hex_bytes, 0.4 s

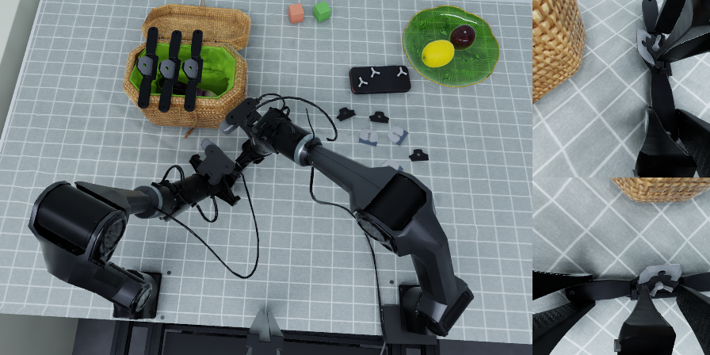R -11 842 342, -9 96 25, 75 -10 65, 34. L -77 864 287, 50 71 50, 69 1 -72, 24. Camera 878, 0 95 30, 100 0 0

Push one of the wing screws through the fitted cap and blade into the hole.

6AF9D671F7E876A98F4E583A8007CD815864812FFF
